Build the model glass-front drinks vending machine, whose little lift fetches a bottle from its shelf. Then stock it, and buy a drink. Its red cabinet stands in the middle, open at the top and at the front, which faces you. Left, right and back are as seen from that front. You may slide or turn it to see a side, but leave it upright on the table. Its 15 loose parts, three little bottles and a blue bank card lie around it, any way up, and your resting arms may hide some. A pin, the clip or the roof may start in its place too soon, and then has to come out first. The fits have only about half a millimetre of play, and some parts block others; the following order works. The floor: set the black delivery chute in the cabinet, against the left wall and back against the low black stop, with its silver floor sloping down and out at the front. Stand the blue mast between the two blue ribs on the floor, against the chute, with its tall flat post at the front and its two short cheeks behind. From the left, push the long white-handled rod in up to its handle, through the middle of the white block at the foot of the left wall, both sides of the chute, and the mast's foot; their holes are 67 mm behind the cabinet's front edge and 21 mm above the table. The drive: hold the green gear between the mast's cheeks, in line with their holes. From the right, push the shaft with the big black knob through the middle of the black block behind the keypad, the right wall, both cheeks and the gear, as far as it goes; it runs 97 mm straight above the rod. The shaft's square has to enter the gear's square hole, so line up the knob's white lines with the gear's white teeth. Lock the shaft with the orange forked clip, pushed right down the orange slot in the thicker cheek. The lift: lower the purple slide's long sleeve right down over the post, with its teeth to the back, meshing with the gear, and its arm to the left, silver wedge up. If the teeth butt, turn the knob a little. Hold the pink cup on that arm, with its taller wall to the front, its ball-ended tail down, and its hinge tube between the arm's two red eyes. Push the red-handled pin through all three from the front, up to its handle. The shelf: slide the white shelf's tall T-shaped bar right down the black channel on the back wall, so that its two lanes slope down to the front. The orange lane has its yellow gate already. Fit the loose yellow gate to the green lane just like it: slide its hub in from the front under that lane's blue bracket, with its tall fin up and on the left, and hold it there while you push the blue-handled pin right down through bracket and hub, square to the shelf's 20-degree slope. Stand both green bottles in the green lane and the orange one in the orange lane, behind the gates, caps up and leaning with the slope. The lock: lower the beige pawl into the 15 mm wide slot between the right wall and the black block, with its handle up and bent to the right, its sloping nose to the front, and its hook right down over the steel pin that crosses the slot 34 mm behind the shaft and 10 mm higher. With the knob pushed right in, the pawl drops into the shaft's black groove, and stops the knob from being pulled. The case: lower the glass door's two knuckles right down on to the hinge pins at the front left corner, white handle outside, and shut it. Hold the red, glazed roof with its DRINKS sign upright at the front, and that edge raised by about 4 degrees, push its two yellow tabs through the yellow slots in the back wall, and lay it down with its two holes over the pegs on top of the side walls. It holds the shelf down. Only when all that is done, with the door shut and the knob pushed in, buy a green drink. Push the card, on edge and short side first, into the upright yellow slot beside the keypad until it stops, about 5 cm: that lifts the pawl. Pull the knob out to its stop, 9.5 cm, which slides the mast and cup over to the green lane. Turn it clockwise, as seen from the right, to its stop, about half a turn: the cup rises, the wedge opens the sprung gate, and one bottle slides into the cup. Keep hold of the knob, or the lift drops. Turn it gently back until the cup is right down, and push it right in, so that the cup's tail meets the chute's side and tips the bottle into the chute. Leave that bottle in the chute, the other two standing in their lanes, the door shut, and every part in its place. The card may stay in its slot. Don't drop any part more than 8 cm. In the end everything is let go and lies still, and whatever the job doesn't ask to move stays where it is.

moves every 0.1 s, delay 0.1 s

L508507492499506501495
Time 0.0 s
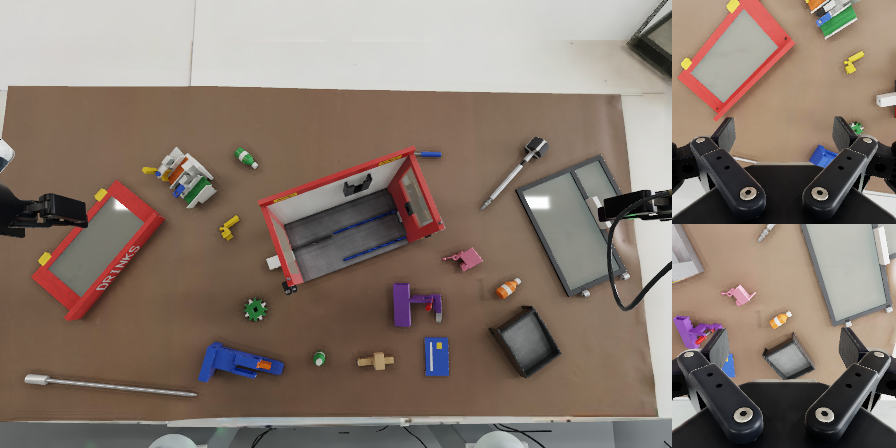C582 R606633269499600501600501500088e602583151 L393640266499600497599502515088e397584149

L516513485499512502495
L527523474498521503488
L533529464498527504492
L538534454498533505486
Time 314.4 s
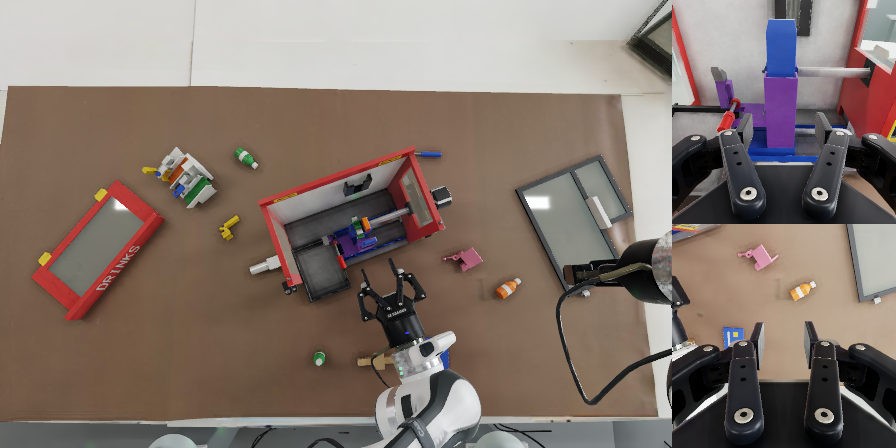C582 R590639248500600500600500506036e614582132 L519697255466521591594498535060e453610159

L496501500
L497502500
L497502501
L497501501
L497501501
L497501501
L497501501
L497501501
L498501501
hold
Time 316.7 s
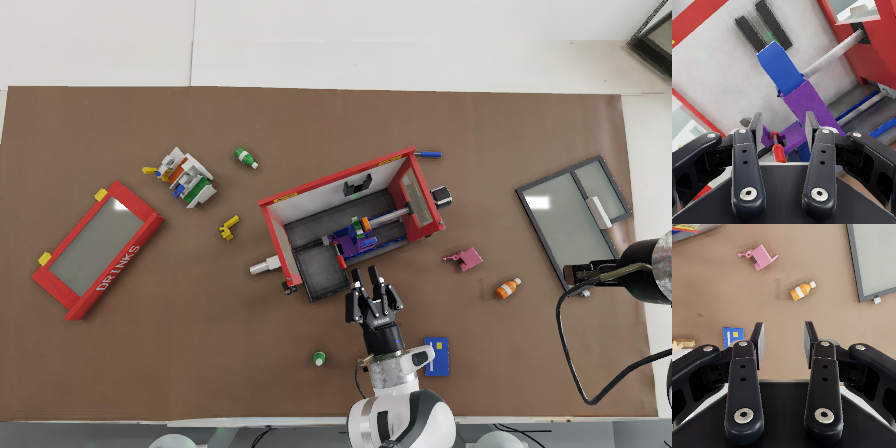C582 R590639248500600500600500506036e614582132 L512692252477512597578562510043e445602156

L488496495494521544493
L488499495494521544500
L488502495494521544493
L488505496494521544500
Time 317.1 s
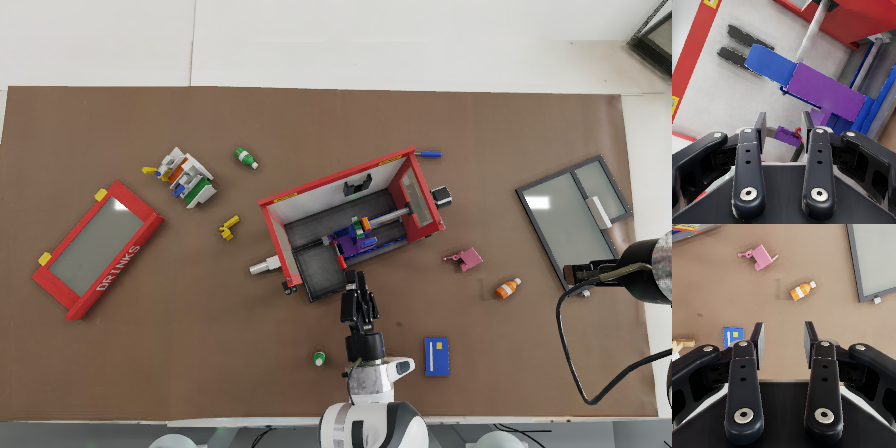C582 R590639248500600500600500506036e614582132 L507691250490512599542591493035e438596154

L488508496494520544491
L488510496494520544495
L490512497494519541494
L491512497494518538500
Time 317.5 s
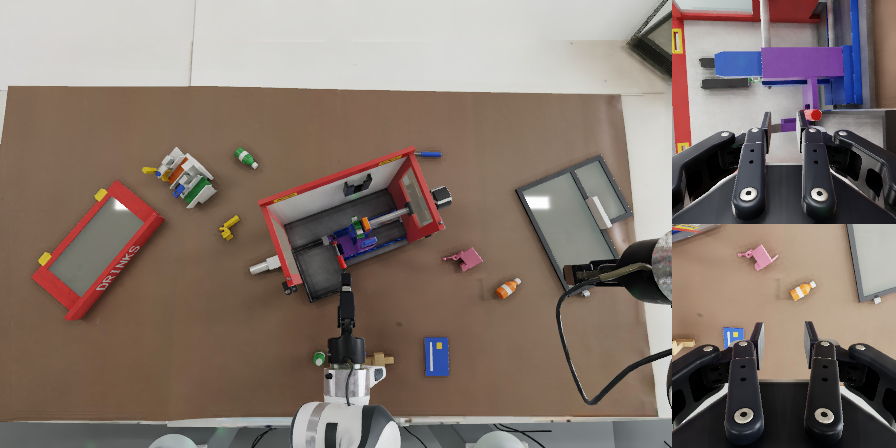C582 R590639248500600500600500506036e614582132 L503695248502518598494598482026e431592152

L493511498495516532500
L495510499496514528500
L498505501498510518500
L501501502500507510500
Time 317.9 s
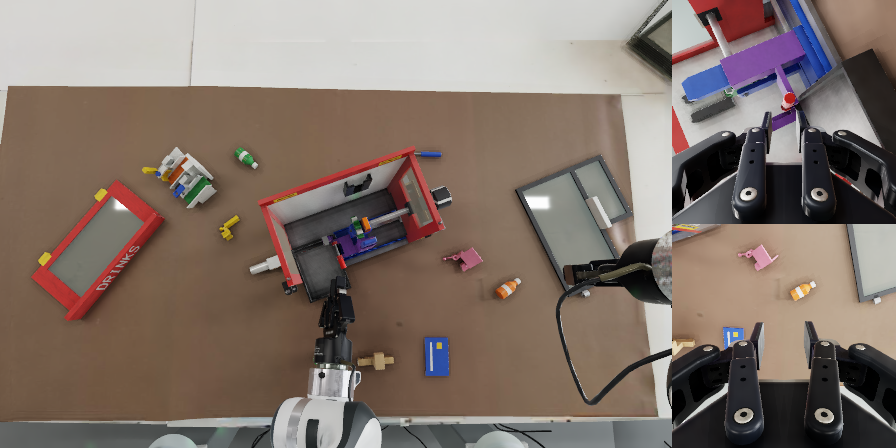C582 R590639248500600500600500506036e614582132 L499700246508525596460589480025e427590152

L504497503500505504500
L505496504500504502500
L506496504500503501500
L506495505501503500500
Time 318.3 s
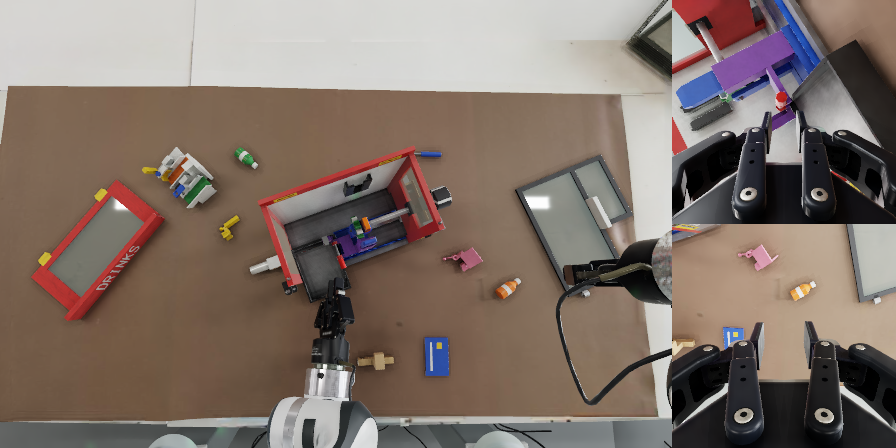C582 R590639248500600500600500506036e614582132 L499701246509527596454587480025e426590152

L505495505
L505495505
L505495505
L505495505
L505495505
L504496504
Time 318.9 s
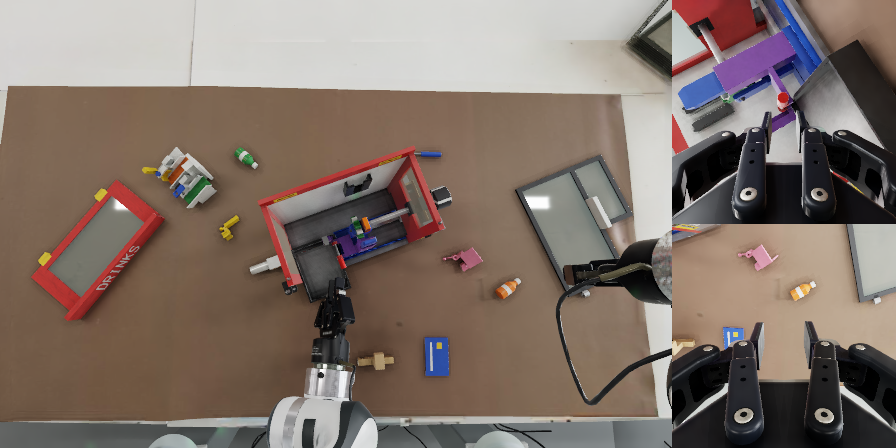C582 R590639248500600500600500506036e614582132 L499700246509526596454587481025e426590152

L504498503
L504499501
L503500500
L503500500
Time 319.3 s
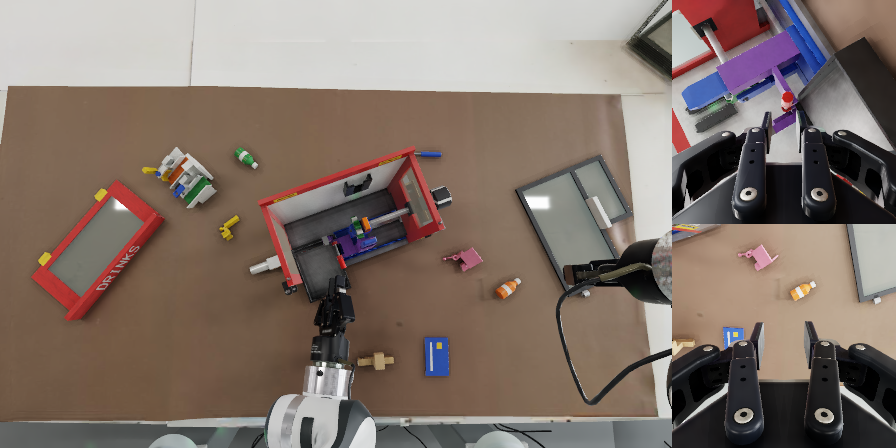C582 R590639248500600500600500506036e614582132 L499699247511526596453587482025e425590152

L503500500
L503500500
L503500500
L503500500
L503500500
L503500500
L503500500
L503500500
L502500500
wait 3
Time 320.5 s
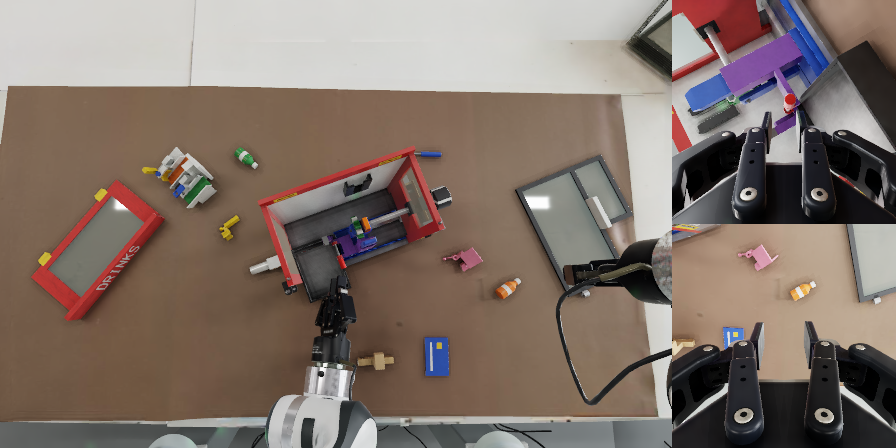C582 R590639248500600500600500506036e614582132 L500699247511526596454587482025e425590151

hold
L502504501
L505506500
L505506500
L505507503
L504509506
L504510509
L504511511
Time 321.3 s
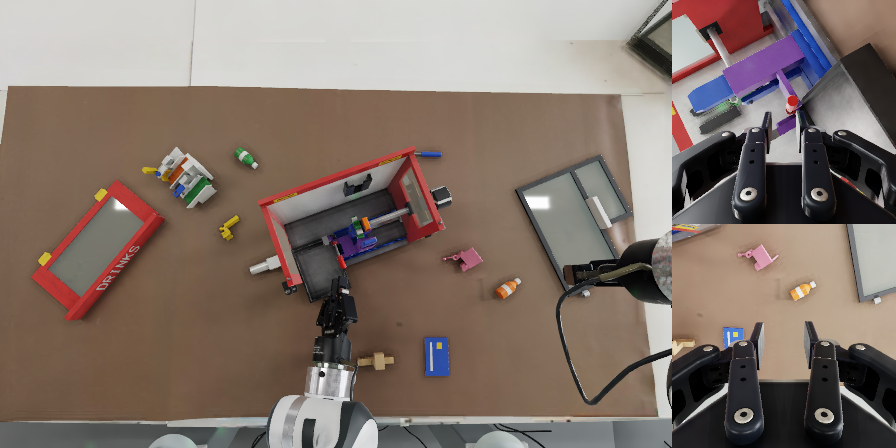C582 R590639248500600500600500506036e614582132 L501699247512526596454587482025e426590151

L504511510
L504512510
L504512511
L503512510
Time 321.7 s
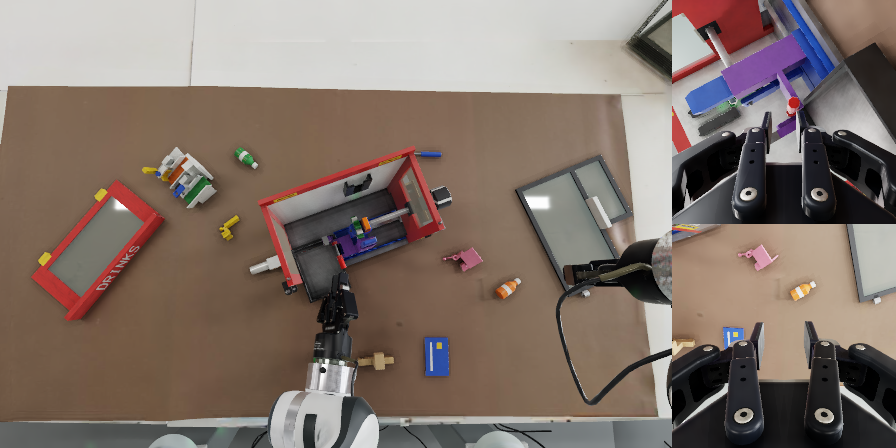C582 R590639248500600500600500506036e614582132 L501699249511525596454587483025e427590152

L503512512
L503512513
L503512512
L503513513
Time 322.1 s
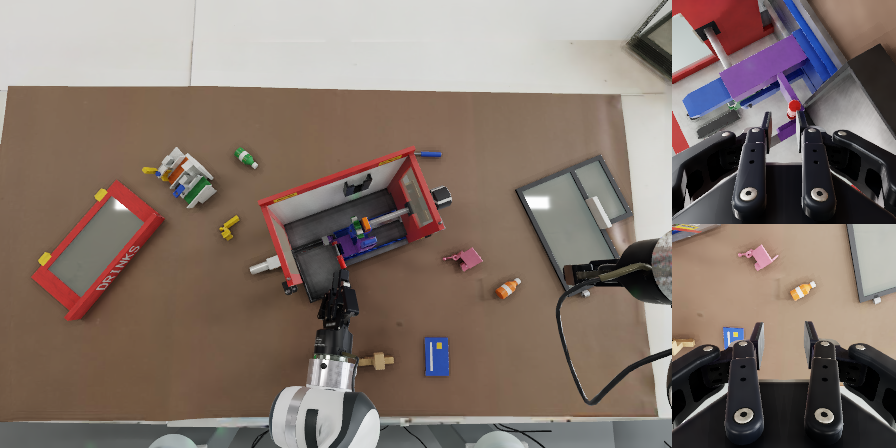C582 R590639248500600500600500506036e614582132 L501700251512525596454587483025e428591153

L502513513
L502513512
L502512510
L502511508
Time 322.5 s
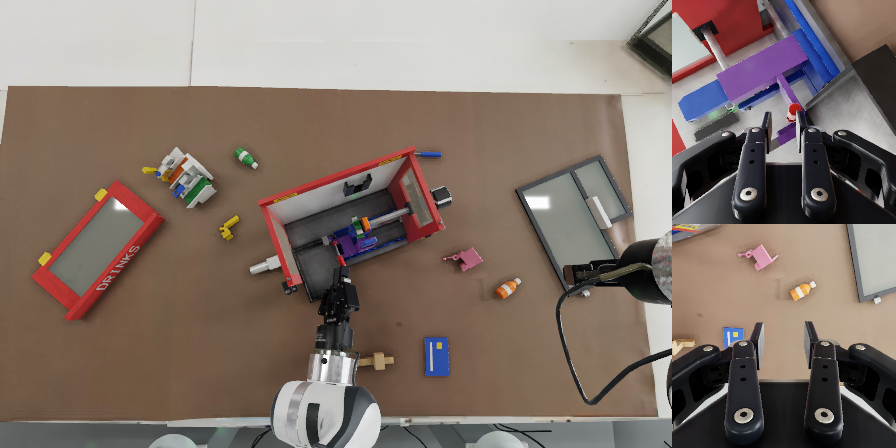C582 R590639248500600500600500506036e614582132 L502700252512525596453587483025e428592154

L502510507
L502510507
L502509506
L501508505
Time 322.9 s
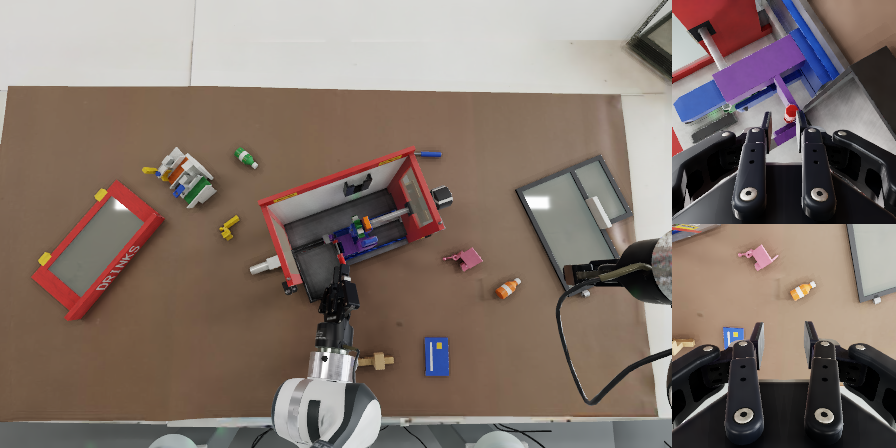C582 R590639248500600500600500506036e614582132 L502701253511526596454587482025e429592155

L501505501
L502502498
L502499496
L502498496
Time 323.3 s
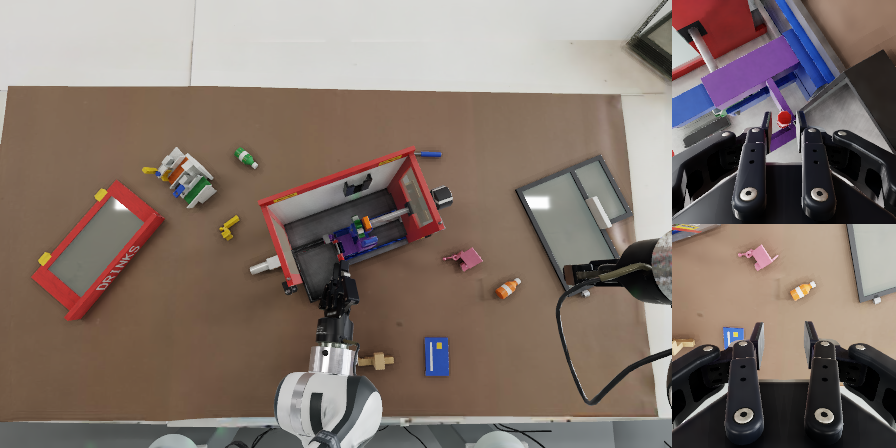C582 R590639248500600500600500506036e614582132 L502703255511526596454587482025e431593156

L501498496
L501498497
L500498497
L500498496500499500475
L500498496500499500475
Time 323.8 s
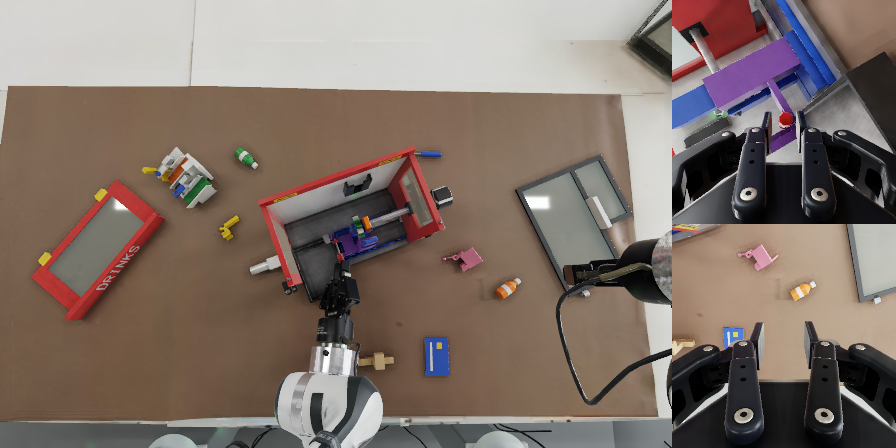C582 R590639248500600500600500506036e614582132 L502703255511526596454587482024e431593156

L500498496500499500476
L500498496500499500489
L499498497500499500489
L499498497500499500489
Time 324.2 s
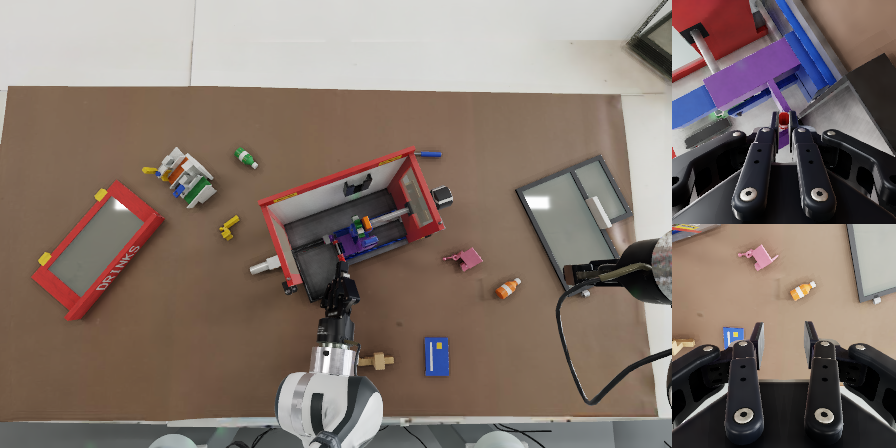C582 R590639248500600500600500506036e614582132 L502703255511526596454587482011e431593156

L499498497
L499498497
L499498497
L499498497
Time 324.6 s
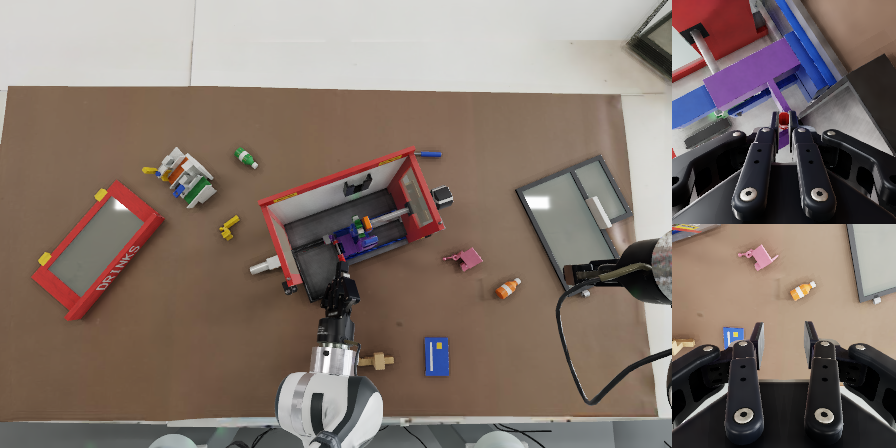C582 R590639248500600500600500506036e614582132 L502703255511526596454587482011e431593156

L499498497
L498498498
L498498499
L498498499
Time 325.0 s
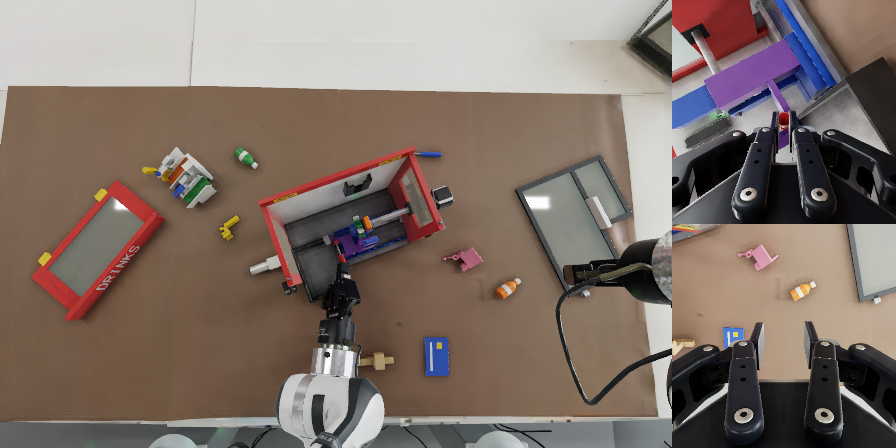C582 R590639248500600500600500506036e614582132 L503703254511526596454587482011e431593156

L498498500
L498498500
L498498500
L498498500
L499498497
L500498494
L500498493
L501498491
L502498488
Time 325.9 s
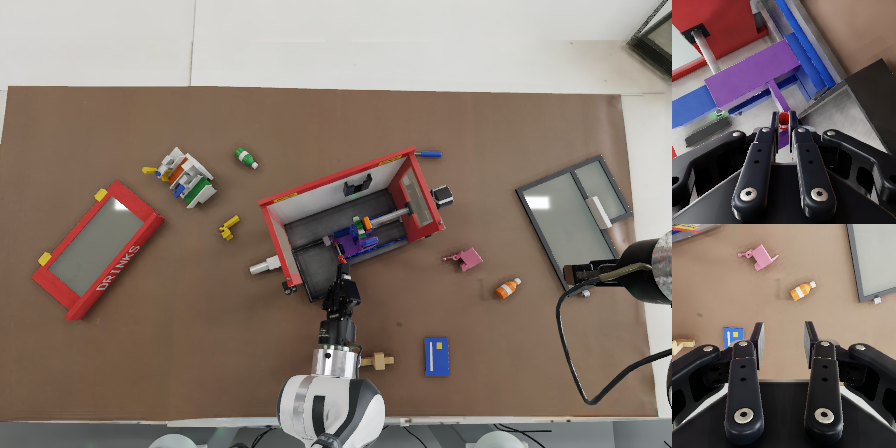C582 R590639248500600500600500506036e614582132 L503703254510526596455587481011e431593156

L503498487
L504498484
L506498482
L506498481
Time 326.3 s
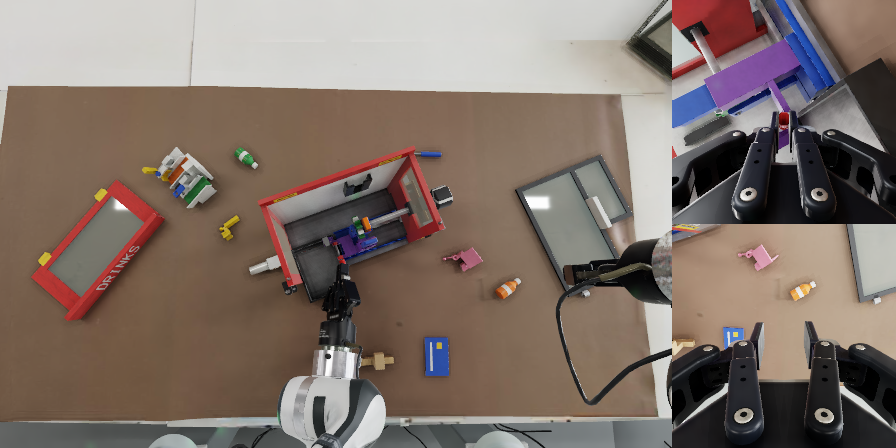C582 R590639248500600500600500506036e614582132 L502703254509526596455587480011e431593156

L507498479
L504497482
L501497485
L500497486
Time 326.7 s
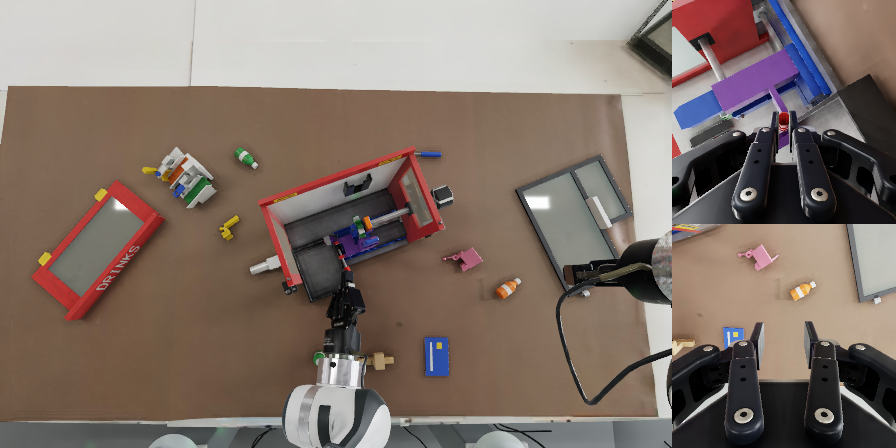C582 R590639248500600500600500506036e614582132 L505704249510526596456588481011e432593155

L500497485
L500497485
L500497484
L500497484
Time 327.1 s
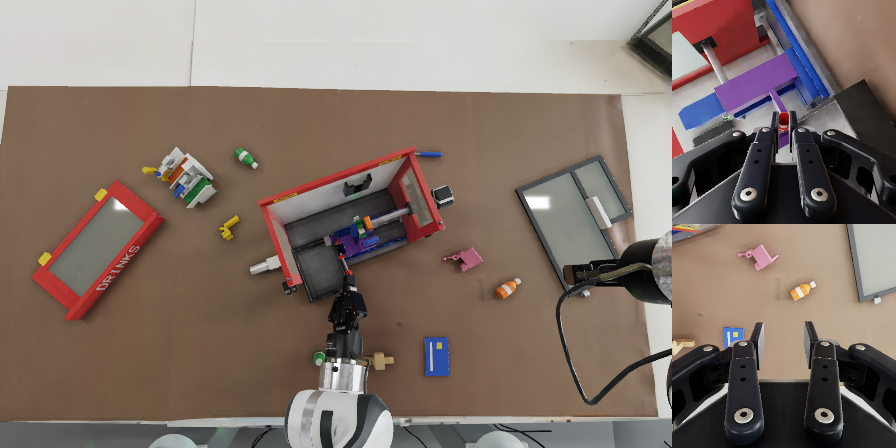C582 R590639248500600500600500506036e614582132 L506704248509526596456588481011e432593154

L499497485
L499496485
L499496484
L497495486
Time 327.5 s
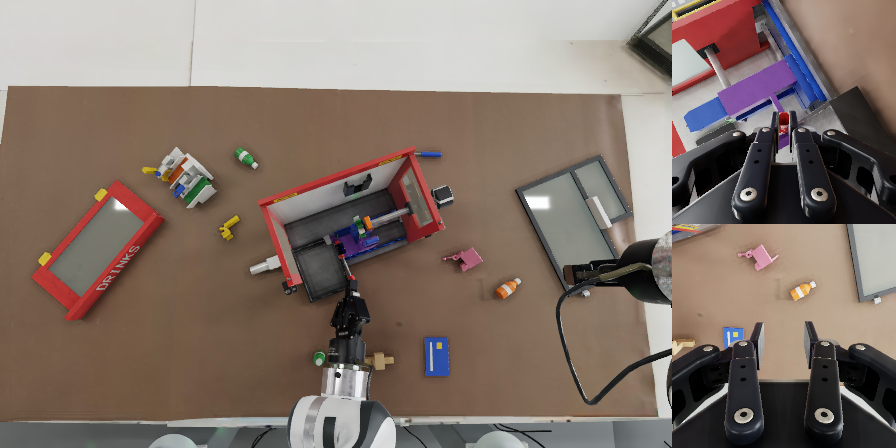C582 R590639248500600500600500506036e614582132 L508704245510526596456588481011e433593154

L495494490
L493494493
L492494495
L492494495
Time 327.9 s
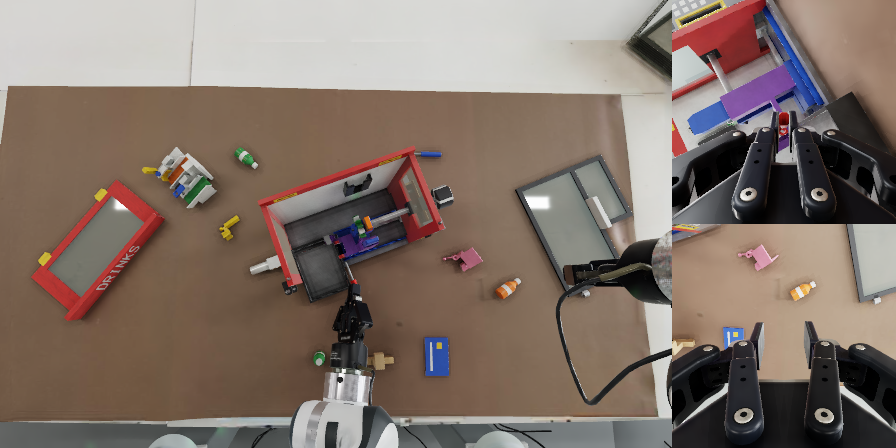C582 R590639248500600500600500506036e614582132 L508704243510526596455587481011e433593153

L493494495
L495495497
L497496499
L498499501
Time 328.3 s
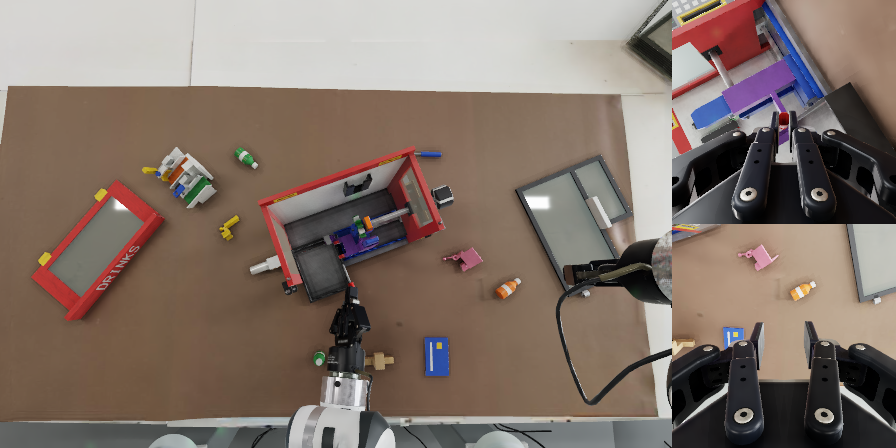C582 R590639248500600500600500506036e614582132 L507703241510526596454587482011e431592152

L499500502
L500502502
L501502502
L501502503
L501502503
L501502503
L501502503
L501502503
L501502502
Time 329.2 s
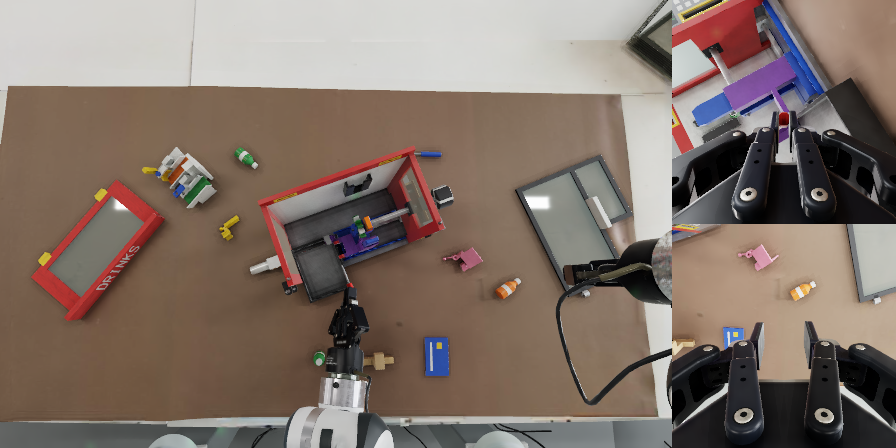C582 R590639248500600500600500506036e614582132 L506702241510526596454587482011e431592151

L502502502
L503502501
L503502501
R500507501498508501500 L503502501
R500514503495515502500 L502502501
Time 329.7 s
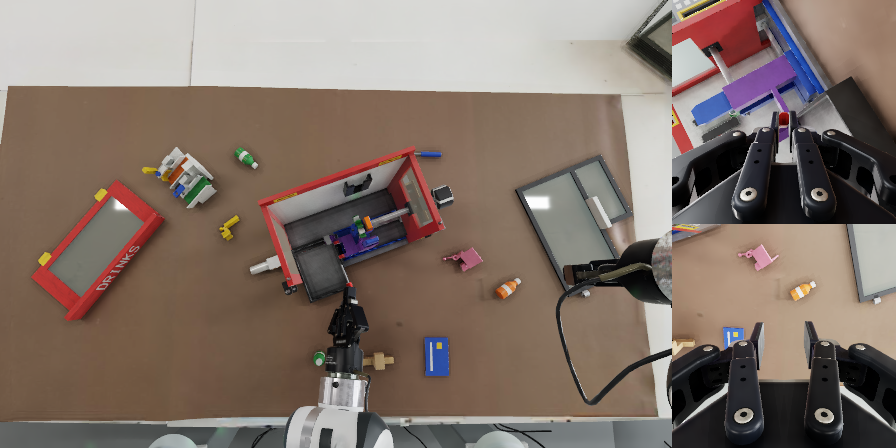C582 R590639248500600500600500506036e614582132 L506702241510526596454587482011e431592151

R500524506492526503500 L502502501
R500532510489532503500 L502502501
R501540514485539503500 L502502501
R500545517482543503500 L502502501
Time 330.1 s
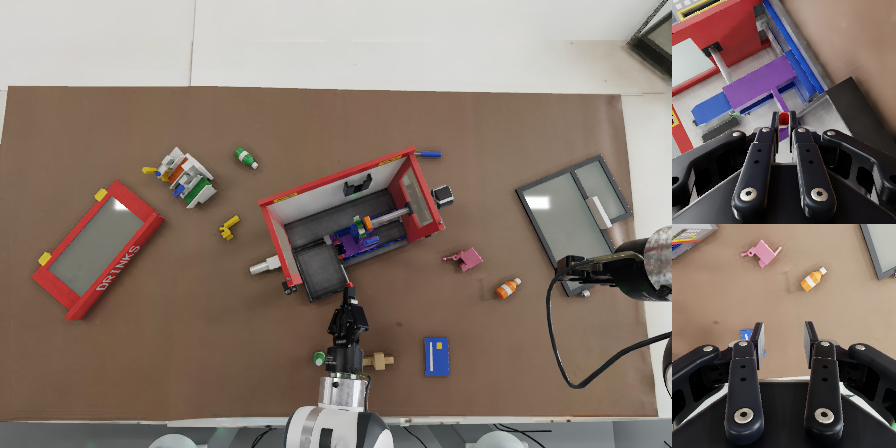C582 R589645247494600494598505482036e612582134 L506702241510526596454587482011e431592151

R501547519480546502500 L502502501
R501546520479546501500 L503502501
R502543521478546501500 L503502501
R501540521478545501500 L503502501
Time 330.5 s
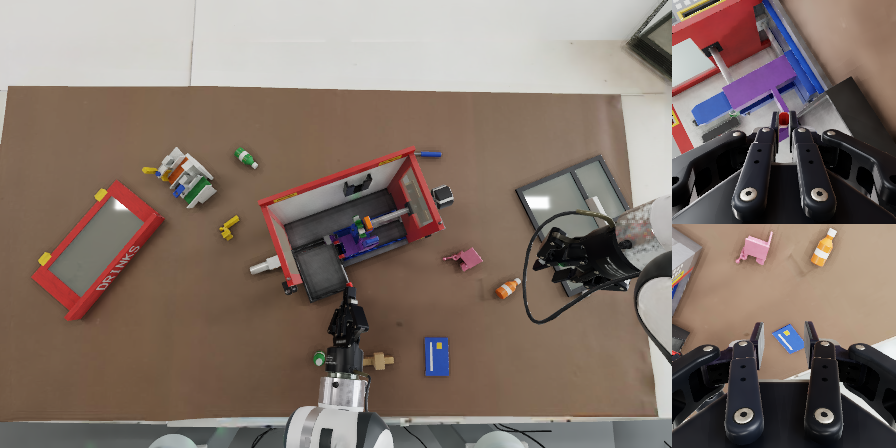C582 R588659249482596480579502439036e607583144 L506702241510526596454587482011e431592151

R501539521477545500494 L502502501
R501539520476544500494 L502502501
R501539520474543500493 L502502501
R502539520473542500500 L502502501
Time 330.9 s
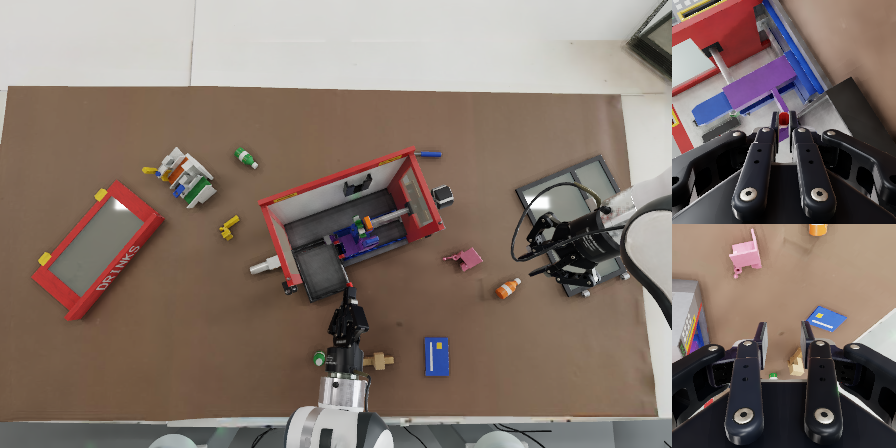C582 R587672252467590471544487411030e602585156 L506702241510526596454587482011e431592151

R502540521472542500500 L502502501
R502540521471541500500 L502502501
R502540520470540501500 L502502501
R502540520470539502500 L502502501
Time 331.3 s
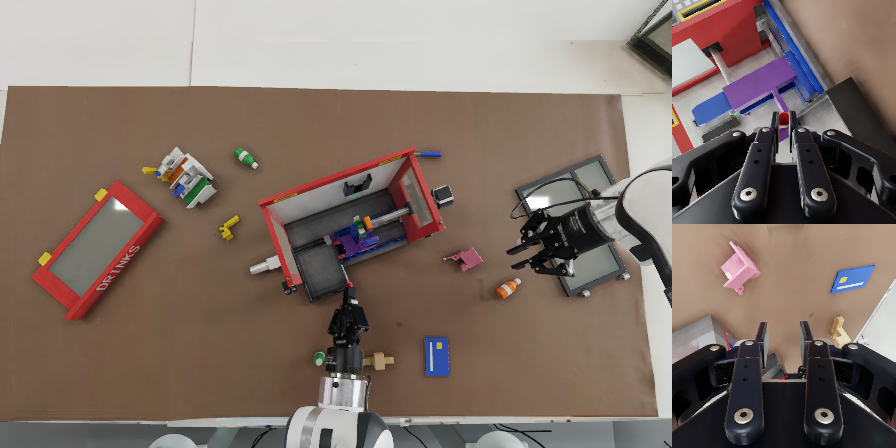C582 R586685256447578466498459409028e599590169 L506702241510526596454587482011e431592151

R502541519469538503495 L502502501
R502541519468537503495 L502502501
R502539518468534504495 L502502501
R502537516470531504500 L502501501
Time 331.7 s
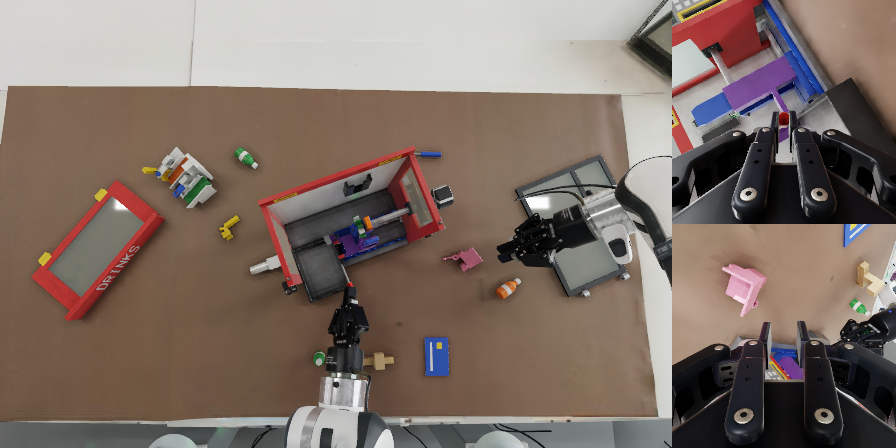C582 R586696259429564470468433433023e599596180 L506702241510526596454587482011e431592152

R502532514473525504500
R501528513477521504500
R501518510484513502500
R500510508490506501500
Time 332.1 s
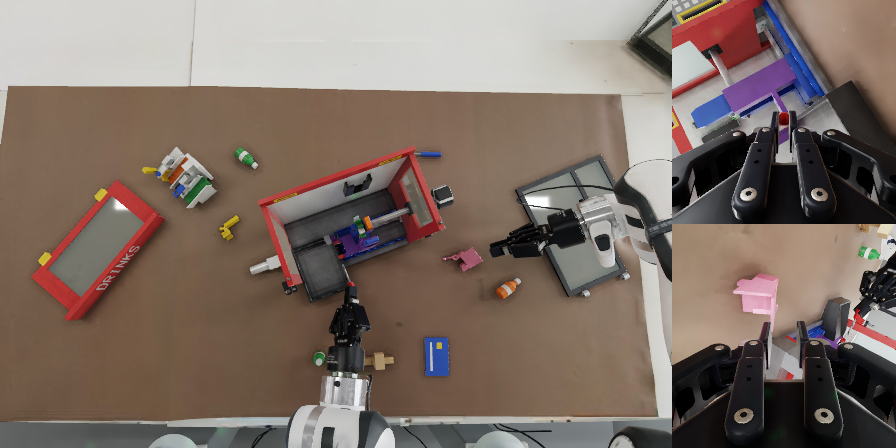C582 R586704261420554475459419457023e600602187 L507703242510526596454587482011e431592152

R500504506495502500500
R499501506497500499500
R500501506
R500501506
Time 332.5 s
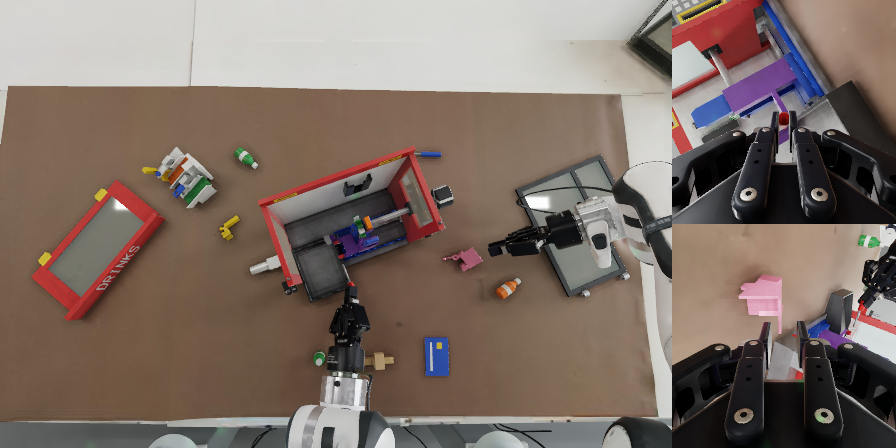C582 R586705262418552476458417463023e600603189 L507703242510526596454587482011e431592152

R500501506
R500501506
R500502505
R500503504
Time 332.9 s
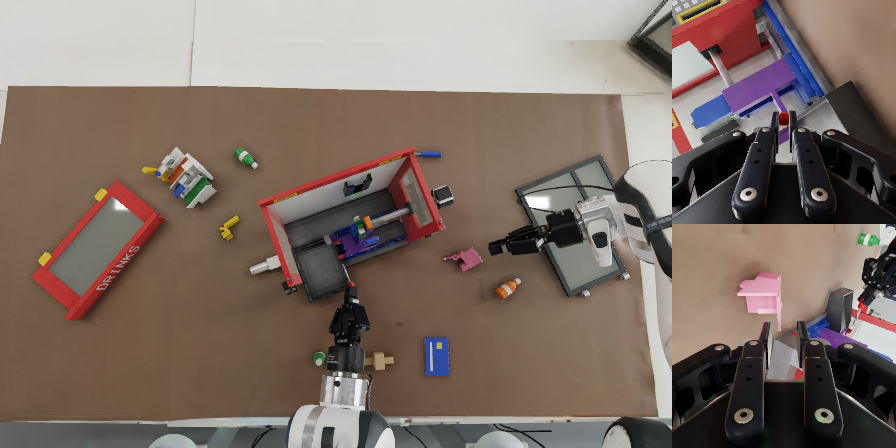C582 R586705262418552476458417463023e600603189 L507703242510526596454587482011e431592152

R500505502
R500505501
R500503500
hold
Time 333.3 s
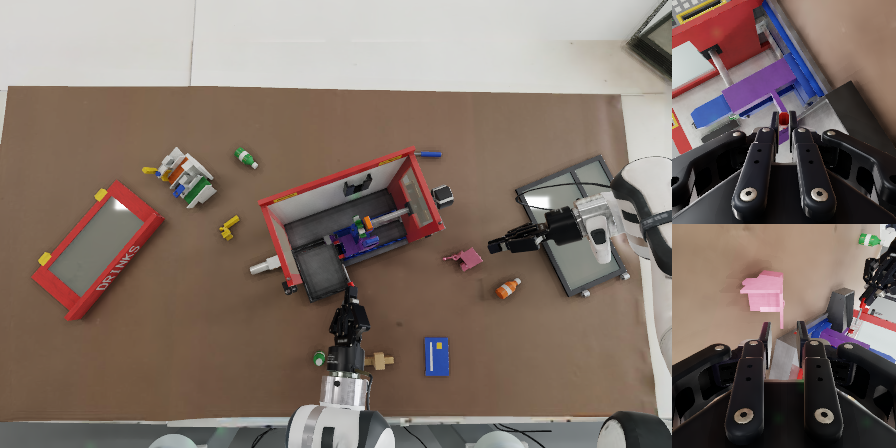C582 R586705263419553475457417464023e600604190 L507703242510526596454587482011e431592152

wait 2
R498502499
R495503499
R494504499
R492505498
R491506498
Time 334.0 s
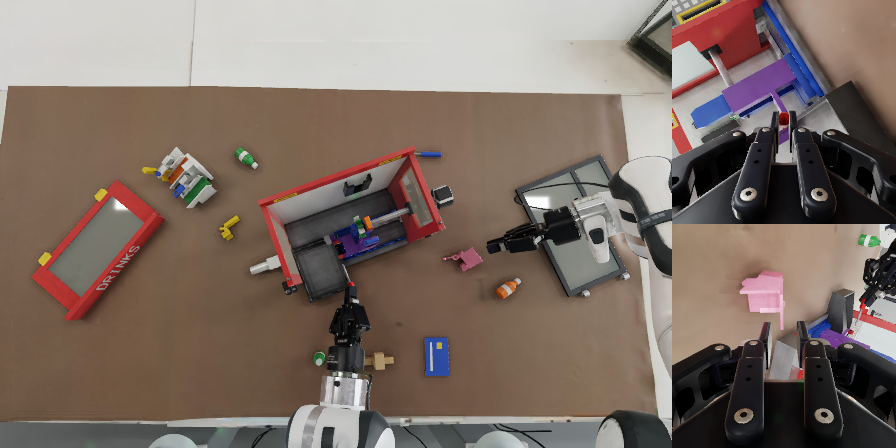C582 R585706263419552474458417464023e599604190 L507703242510526596454587482011e431592152

R492507498
R491508497
R491508497
R492508497
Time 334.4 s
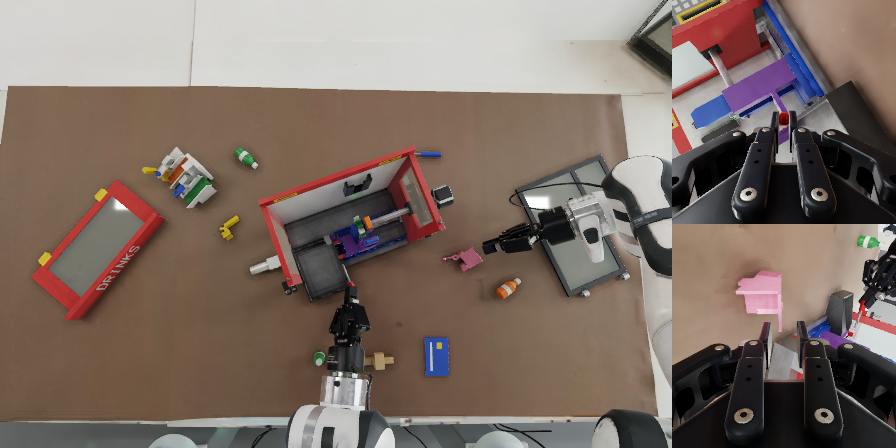C582 R583707263419552473458416464023e599605191 L507703242510526596454587482011e431592152

R492508497
R492509497
R493509497502502498500
R492509496502502498500
